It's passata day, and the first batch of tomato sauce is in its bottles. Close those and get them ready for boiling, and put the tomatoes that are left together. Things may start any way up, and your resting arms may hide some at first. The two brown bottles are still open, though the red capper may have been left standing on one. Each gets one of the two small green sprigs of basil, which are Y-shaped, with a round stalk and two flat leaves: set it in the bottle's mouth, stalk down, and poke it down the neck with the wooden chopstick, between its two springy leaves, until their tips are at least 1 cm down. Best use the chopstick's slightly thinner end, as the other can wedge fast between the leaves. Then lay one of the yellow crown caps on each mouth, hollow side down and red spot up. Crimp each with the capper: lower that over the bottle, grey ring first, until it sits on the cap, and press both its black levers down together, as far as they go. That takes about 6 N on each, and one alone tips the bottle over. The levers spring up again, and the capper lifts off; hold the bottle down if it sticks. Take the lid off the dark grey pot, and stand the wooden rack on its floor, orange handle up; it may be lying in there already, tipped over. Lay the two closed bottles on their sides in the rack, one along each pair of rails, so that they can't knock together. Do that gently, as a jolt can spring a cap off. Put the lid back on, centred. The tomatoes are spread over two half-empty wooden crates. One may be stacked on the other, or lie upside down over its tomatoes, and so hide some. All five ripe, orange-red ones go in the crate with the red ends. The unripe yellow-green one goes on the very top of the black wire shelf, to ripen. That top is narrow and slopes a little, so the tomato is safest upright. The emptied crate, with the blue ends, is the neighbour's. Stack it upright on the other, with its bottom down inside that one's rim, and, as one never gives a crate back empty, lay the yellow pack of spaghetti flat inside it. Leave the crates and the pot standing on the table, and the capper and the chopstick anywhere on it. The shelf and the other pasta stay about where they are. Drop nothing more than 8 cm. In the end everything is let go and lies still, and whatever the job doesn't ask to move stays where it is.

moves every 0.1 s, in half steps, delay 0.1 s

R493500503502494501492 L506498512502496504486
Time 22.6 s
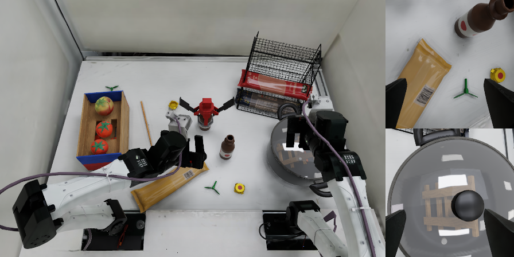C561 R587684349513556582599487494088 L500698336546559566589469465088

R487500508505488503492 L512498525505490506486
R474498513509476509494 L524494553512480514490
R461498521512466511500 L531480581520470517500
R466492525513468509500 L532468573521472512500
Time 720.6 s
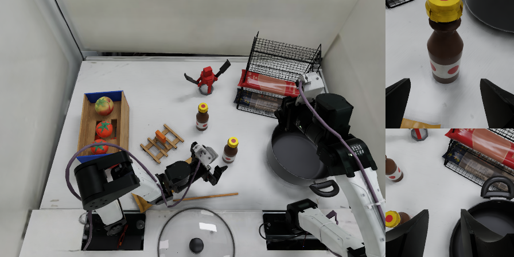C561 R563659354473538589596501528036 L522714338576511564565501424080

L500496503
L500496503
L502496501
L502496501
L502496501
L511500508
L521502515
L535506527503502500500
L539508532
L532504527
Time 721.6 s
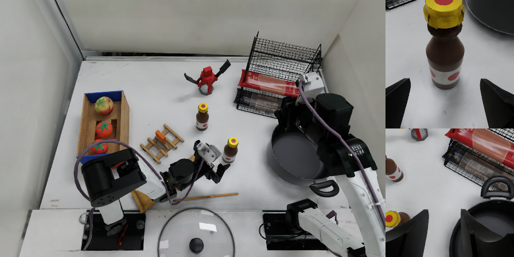C561 R563659354473538589596501528036 L526715341576511564565502424080

L528504522
L526502516
L524502514
L518502513
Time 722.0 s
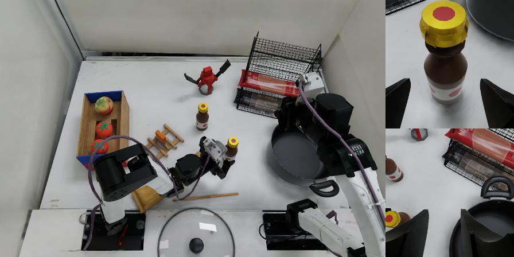C561 R563659354473538589596501528036 L531716345576511564564502423080

L515500510
L514498512
L515500510
L512502511
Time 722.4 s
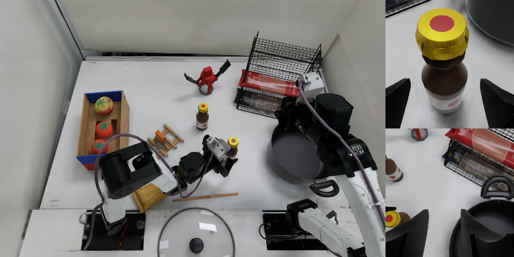C561 R563659354473538589596501528036 L533717347576511564564502423080

L511504508
L507502507
L505500503
hold
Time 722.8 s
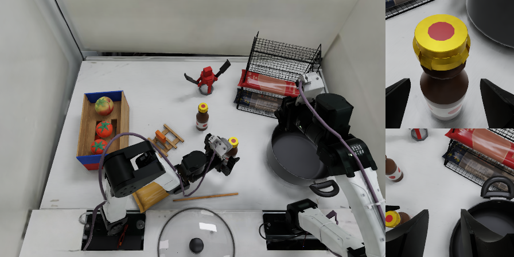C561 R563659354473538589596501528036 L535717348576510564564502423080

hold
hold
hold
hold
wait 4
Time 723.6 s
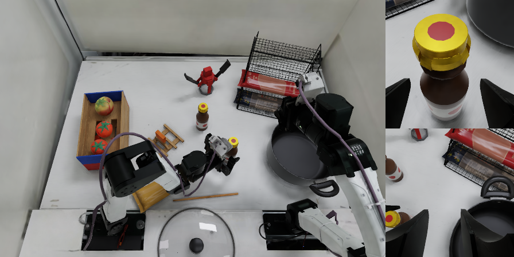C561 R563659354473538589596501528036 L535718348576510564564502423080

hold
L500500500500502500460
L500500500500502500460
L500500500500502500460
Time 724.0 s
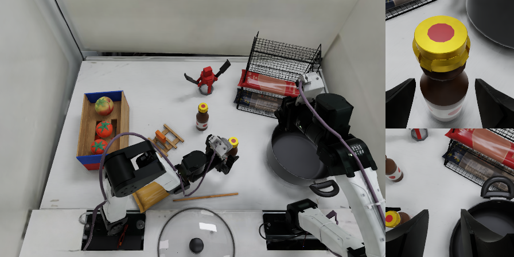C561 R563659354473538589596501528036 L535717348576510564564502423059

L500500500500500500460
L500500500500500500460
L500500500500500500460
L500498500
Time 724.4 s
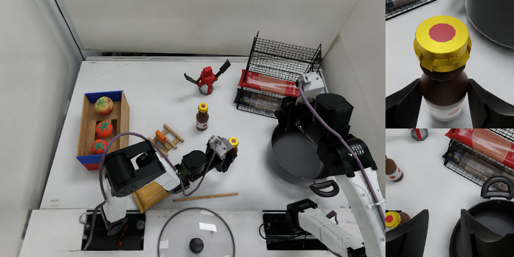C561 R563659354473538589596501528036 L535717348577510563563502423050

L500496500
L499490502
L500482500
L500464500
L500444497
L500420497
L501396498
L504392501504500491490
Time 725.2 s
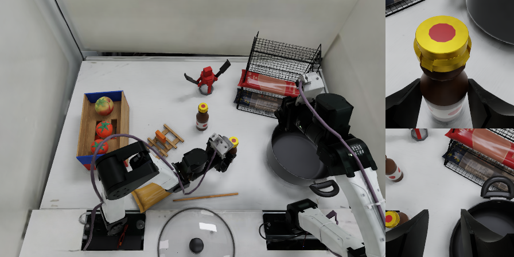C561 R563659354473538589596501528036 L534715348576515563563503423050

L506400502505500489490
L503432500503500492490
L501456498
L501462498502500494490
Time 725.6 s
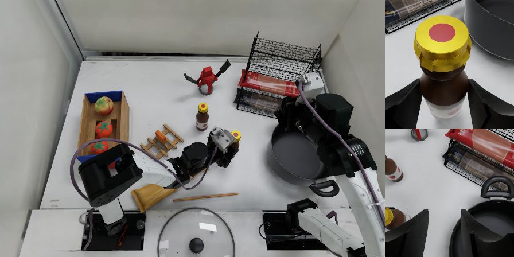C561 R563659354473538589596501528036 L534707348576514563563503423050

L503454500505500489490
L506446502506500487490
L506442502508500486490
L506442502508500486490
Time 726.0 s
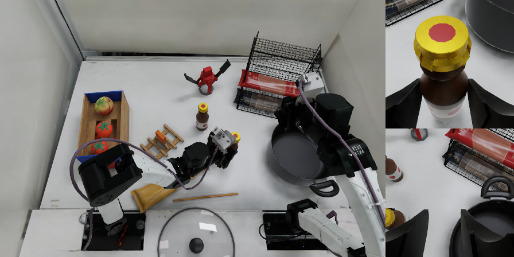C561 R563659354473538589596501528036 L534709348576518563563504423050

L507440500509500484490
L506440502509500484490
L508440503509500484490
L506440502509500484490
L506440502507500483490
L507440500509500484490
L507440500509500484490
L506440502509500484490
L506440502509500484490
L506440502509500484490
L506440502507500483490
L506440502507500483490
L506442502508500486490
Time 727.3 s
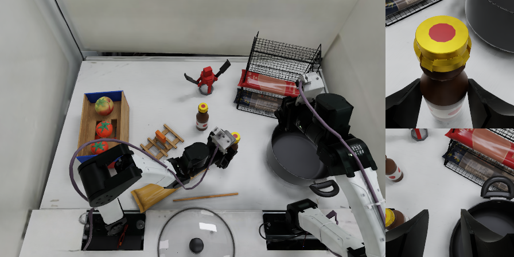C561 R563659354473538589596501528036 L534708348576517563563504423050

L509450501508500486490
L509452501506500487490
L508454503506500487490
L508454503506500487490
L506454502506500487490
L500454503507502493490
L492452504508502499490
L478450504510506510490
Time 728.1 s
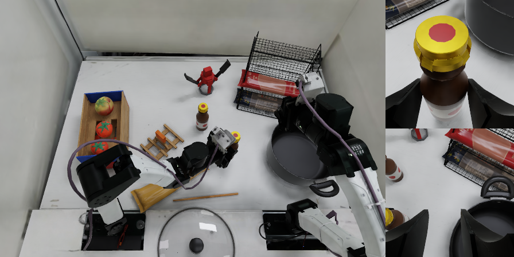C561 R563659354473538589596501528036 L534707347576517562563504422050

L464450506512510518490
L455454505515512528490
L452462503513516534490
L451474500513518541490
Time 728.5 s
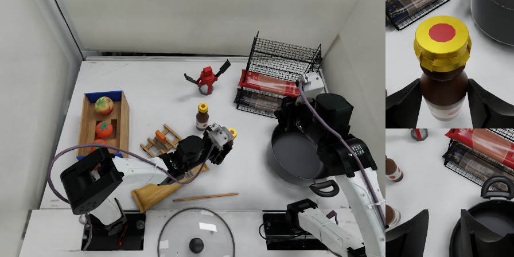C561 R563659354473538589596501528036 L528702349576521561559514421050

L449484496511518544490
L446490497511518547490
L443492494511518547490
L442490496511518547490
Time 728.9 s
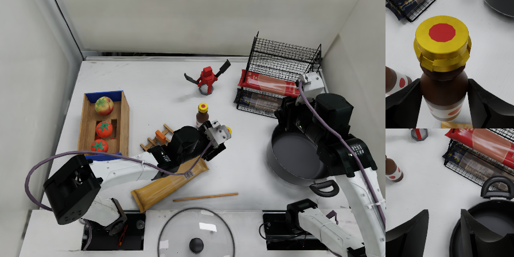C561 R563659354473538589596501528036 L520699350575533557549529418050

L442488496510518546490
L442486496511518544490
L440486495511518544490
L437488495511518547490
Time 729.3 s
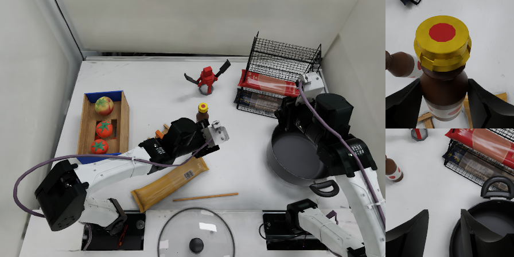C561 R563659354473538589596501528036 L512697351570547553536542416050

L436486494511518547490
L435486496511518547490
L433486495511518547490
L432486496511518547490
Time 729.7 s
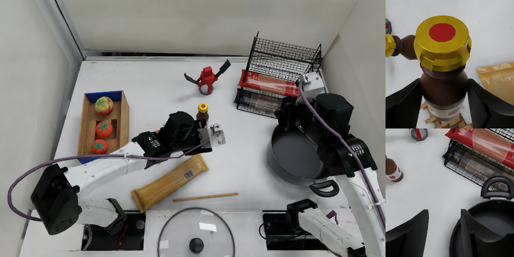C561 R563659354473538589596501528036 L505696351564559550519551416050

L429486497510516548490
L428486498512514550490
L425486499512514550490
L422488499513514551490
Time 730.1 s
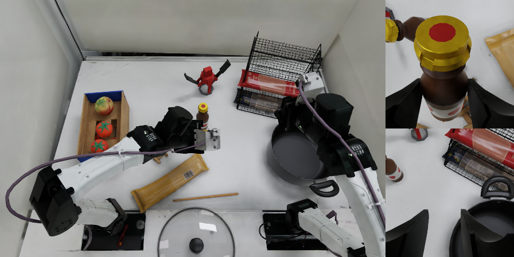C561 R563659354473538589596501528036 L498694351556568548502556417050

L420488500513514551490
L420488500513514551490
L420486500512514550490
L420496500507516549490
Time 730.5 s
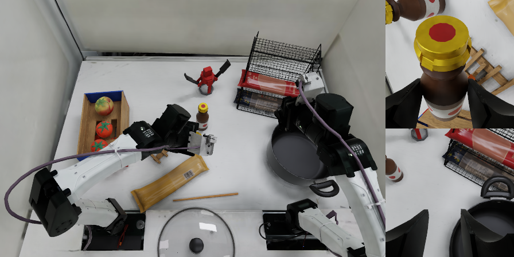C561 R563659354473538589596501528036 L489692352544577547481559421050

L418506499504518547490
L416522498498522545490
L417534496493526544490
L420544493489530544490
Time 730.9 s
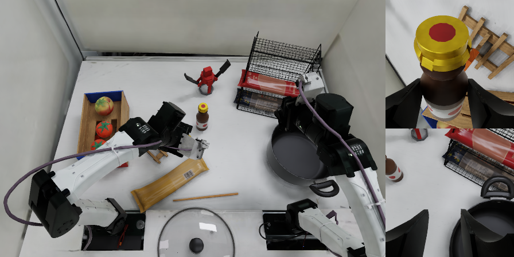C561 R563659354473538589596501528036 L480693353533583546465556425050

L427552486486530541490
L442552479485526536490
L451552476483524532490
L457548477483520527490
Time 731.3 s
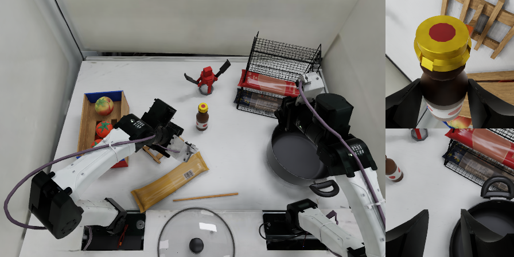C561 R563659354473538589596501528036 L472696355525587541449548429050

L457546477484518526490
L458548476483514525490
L461546475483512525490
L468540475483510520490
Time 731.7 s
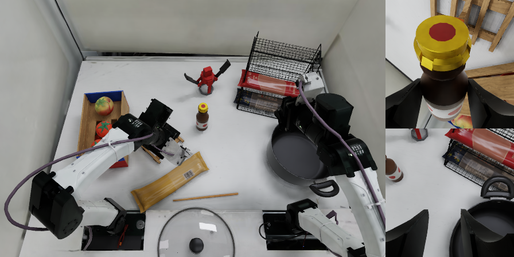C561 R563659354473538589596501528036 L469699356522590538441544432050

L468540475483508520490
L467542474483508520490
L464544475482508522490
L465542473483506520490
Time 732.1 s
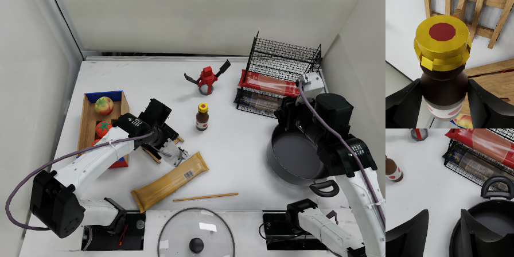C561 R563659354473538589596501528036 L467700356520591537437541434050

L470538474483504517490
L475532473485502514490
L475530473485500514490
L477530474485500514490
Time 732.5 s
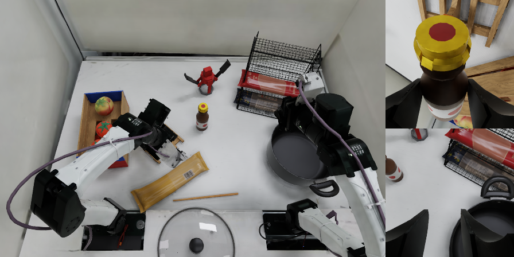C561 R563659354473538589596501528036 L466701356519592535434539435050

L477530474485500514490
L477530474486500512490
L477528474486500512490
L477528474486500512490
L477528474486500512490
L477528474486500512490
L477528474486498512490
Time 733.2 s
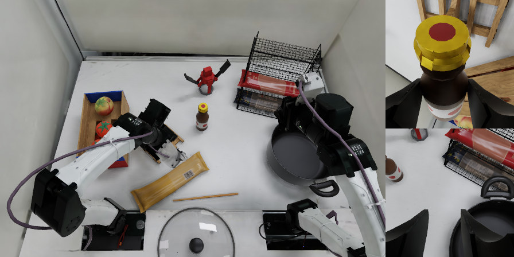C561 R563659354473538589596501528036 L466702356518592535434538435050

L478526475488498511490
L484518481491498509490
L486512488495498507490
L489508492495498507490
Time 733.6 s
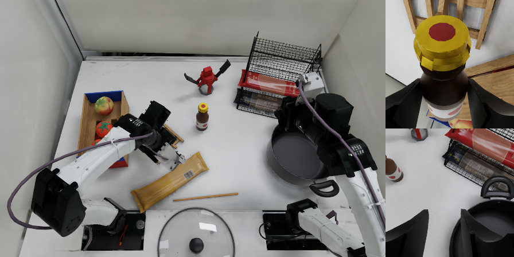C561 R563659354473538589596501528036 L465704354516594531433534434050

L490508490495498507490
L491508491497498505490
L491506491497498505490
L491506491497498505490
L491506491497498505490
L491506491497498505490
L491508491497498505490
L493506493
L493506495
L493504495
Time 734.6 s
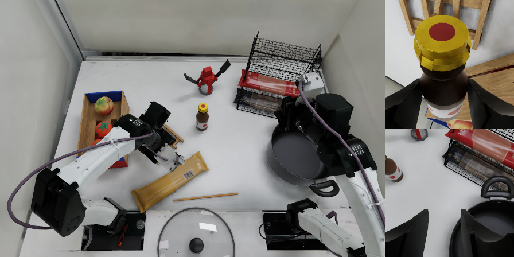C561 R563659354473538589596501528036 L464704353515594530432532434050

L495504497
L495504497
L495510497
L495516497
L496530499
L498538503
L501544508
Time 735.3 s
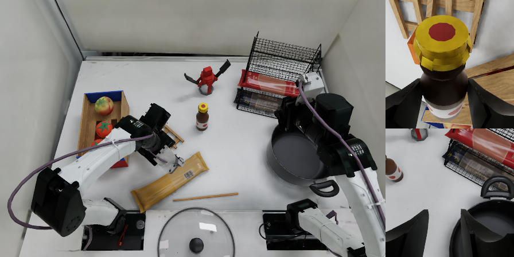C561 R563659354473538589596501528036 L463707352514595528432530433050

L503544510
L504538512
L504534515507498497490
L506530516507498497490
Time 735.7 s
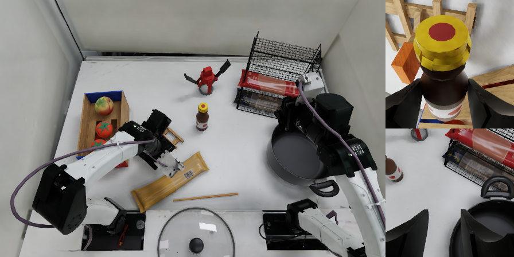C561 R563659354473538589596501528036 L463715351513595527432528433050

L504526515507498497490
L504518512506498499490
L504516512
L502514511
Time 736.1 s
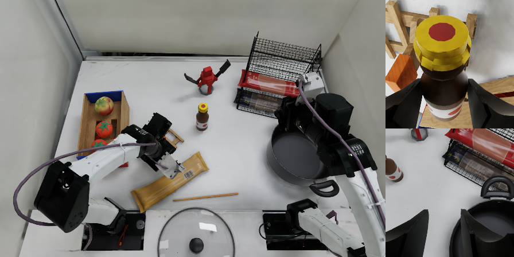C561 R563659354473538589596501528036 L463719352514595528432529433050

L500518510
L500514507
L501512508
L500512510
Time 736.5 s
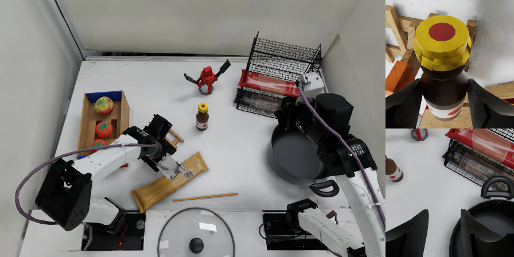C561 R563659354473538589596501528036 L464721352514595528432529433050

L499508509
L498506506
L498502506
L500502507
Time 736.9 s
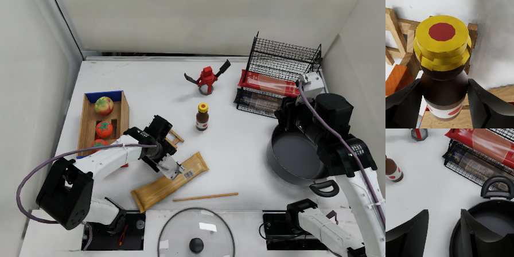C561 R563659354473538589596501528036 L464722352514595528432530433050

L498502506
L498502506
L498502506
L497502505
L497502505
L497502505
L497502505
L497502505
L497502505
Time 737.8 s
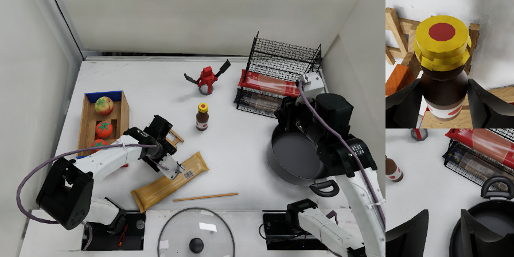C561 R563659354473538589596501528036 L464722352514595529432530433050

L499500504
hold
hold
hold
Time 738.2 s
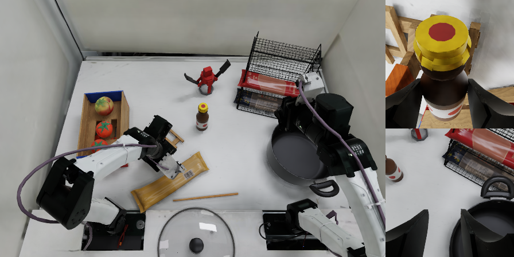C561 R563659354473538589596501528036 L464722353513595529432531433050

hold
L500502500
L500504500
L500510500
L500516500
L503518500
L506518499
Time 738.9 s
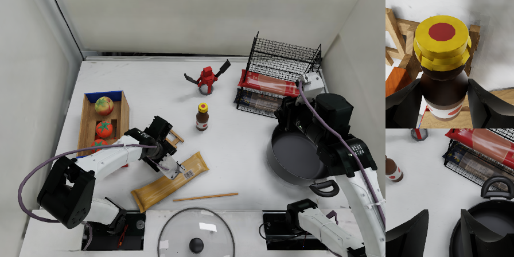C561 R563659354473538589596501528036 L464724353513595529432530433050

L506512499
L506512499
L504514501
L503516500
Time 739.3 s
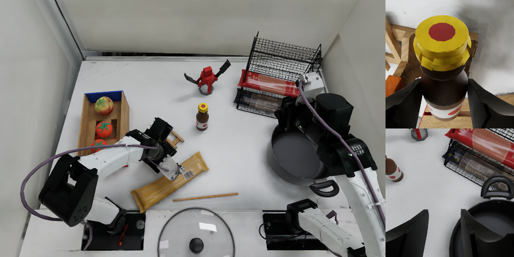C561 R563659354473538589596501528036 L464726353513595529432530433050

L503518500
L500500500
L500500500500500500490
hold
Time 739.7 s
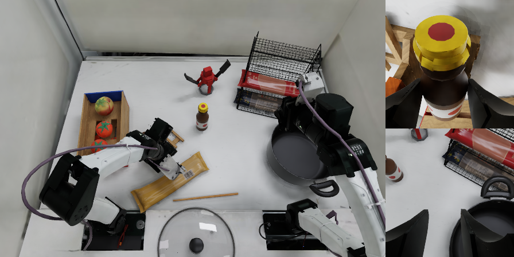C561 R563659354473538589596501528036 L464727354513594531433532433050

hold
L502500497500502500514
L502500497500502500510
L501500498500500500509
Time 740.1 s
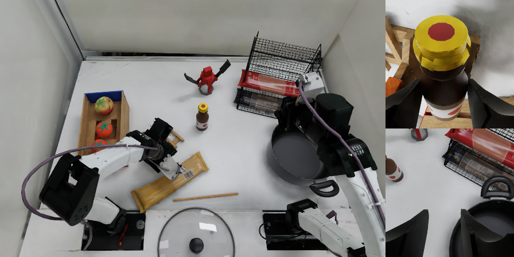C561 R563659354473538589596501528036 L464726354513594532433532433055

L502502494
L501504491
L501504491
L501496488
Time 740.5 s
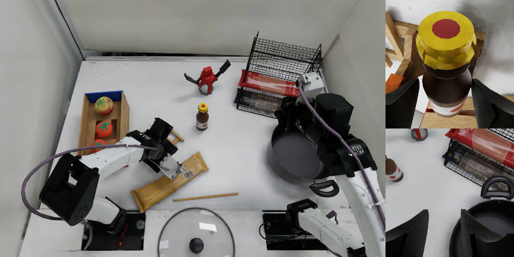C561 R563659354473538589596501528036 L463726355512593533433533434059

L503490485494502498500
L502474480494502498500
L499460477494502498500
L500452478
L504454481
L502472480493502500500
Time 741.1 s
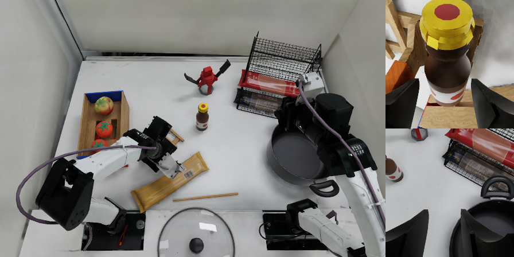C561 R563659354473538589596501528036 L463722354513593534433533434059

L502486480493502500500
L503492482493502500500
L503492485494502498500
L505492486
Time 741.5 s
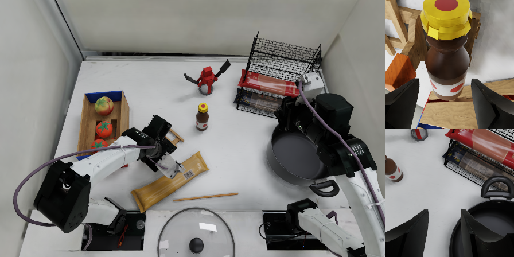C561 R563659354473538589596501528036 L463720353512594533432532434059

L506490487
L506490487
L505490489
L507490490
L507490490
L507490490
L507490490
L507490490
L507490490
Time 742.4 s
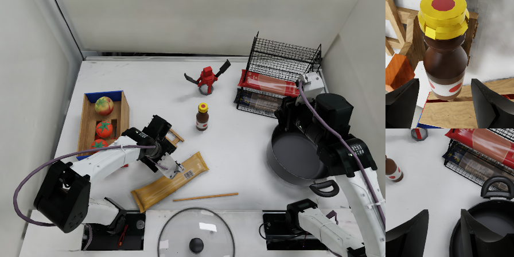C561 R563659354473538589596501528036 L462720353512594532432531433059

L507494490
L506498492
L505502493
L505502496
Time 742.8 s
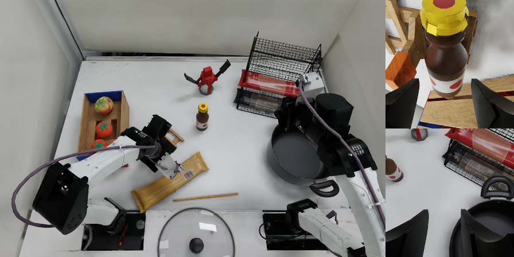C561 R563659354473538589596501528036 L463719352512594532432531434059

L505502496
L505502496
L505502496
L505502496
L505502496
L505502496
L504500498
hold
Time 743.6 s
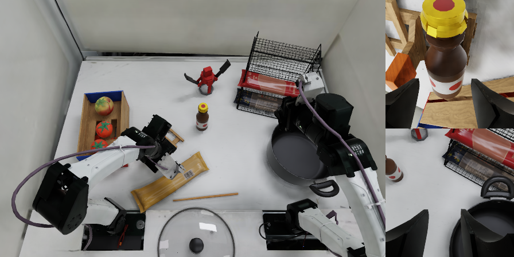C561 R563659354473538589596501528036 L463719352513594531432531434059

hold
hold
L500490497
L499478494
L497452490
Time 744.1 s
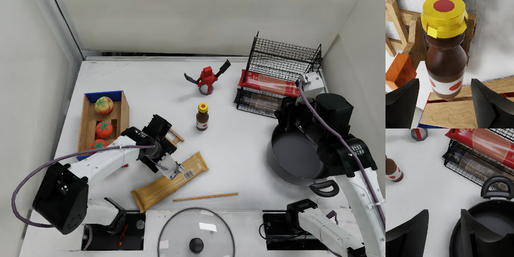C561 R563659354473538589596501528036 L463718352513594530432531433059

L495432487
L492426487498496499500
L490434483495494497500
L495462487491486489521
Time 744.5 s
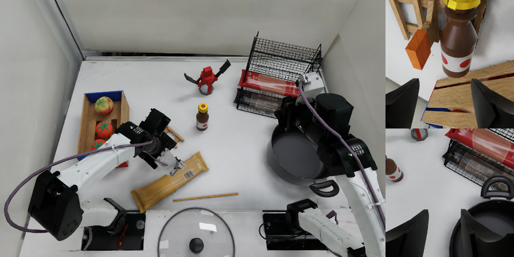C561 R563659354473538589596501528036 L464707352516593533433535434059

L504484491488480479521
L513500499487474469515
L521504508489470460500
L527504517490468454500
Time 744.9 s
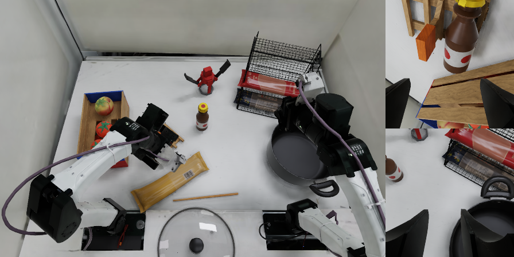C561 R563659354473538589596501528036 L465703350522593530442537428080

L537504524493468451500
L540504526494468449500
L540508526492468448500
L540512523492468448500
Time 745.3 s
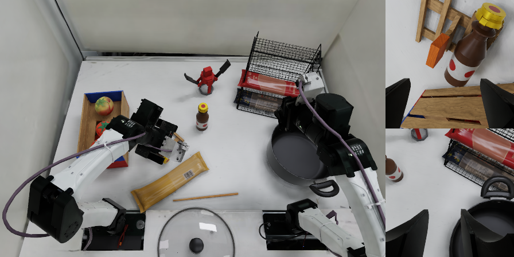C561 R563659354473538589596501528036 L469703353536588532463545419080

L538514522492468448500
L540512523493468447500
L540506526493466447500
L541502529495466445500
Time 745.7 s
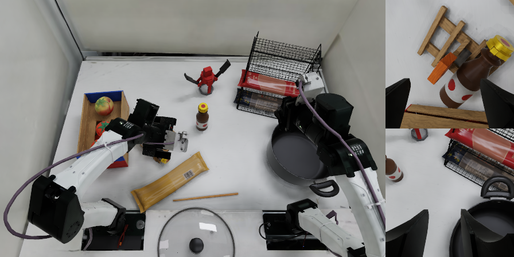C561 R563659354473538589596501528036 L473705355550580534486546412080

L543500530496466446500
L540498530497466444500
L539496532497466444500
L540492533499466443500
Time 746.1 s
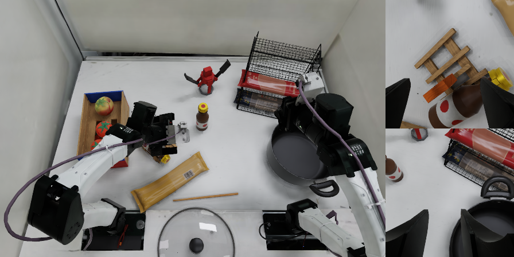C561 R563659354473538589596501528036 L478707357560569540511543410080

L543488533500468444500
L543486533500468444500
L540484533500466444500
L539482535501466442500
